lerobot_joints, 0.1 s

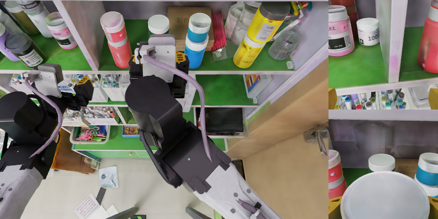R joints 44 88 86 -6 44 4, 402 -9 731, 99 0 -10, 0 -100 3, 60. L joints 6 75 50 14 14 2, 432 247 606, 97 -13 -18, -14 -99 0, 80. Camera 134 -22 1044, 42 0 -91, 1 -100 0
{"right_j1.pos": 44.0, "right_j2.pos": 87.9, "right_j3.pos": 85.9, "right_j4.pos": -6.4, "right_j5.pos": 44.0, "right_j6.pos": 3.9, "right_grip.pos": 64, "left_j1.pos": 6.0, "left_j2.pos": 74.9, "left_j3.pos": 49.8, "left_j4.pos": 14.4, "left_j5.pos": 13.9, "left_j6.pos": 2.0, "left_grip.pos": 85}

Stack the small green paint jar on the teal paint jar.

{"right_j1.pos": 41.5, "right_j2.pos": 94.1, "right_j3.pos": 95.5, "right_j4.pos": -8.0, "right_j5.pos": 41.5, "right_j6.pos": 3.6, "right_grip.pos": 20, "left_j1.pos": 6.0, "left_j2.pos": 74.9, "left_j3.pos": 49.8, "left_j4.pos": 14.4, "left_j5.pos": 13.9, "left_j6.pos": 2.0, "left_grip.pos": 85}
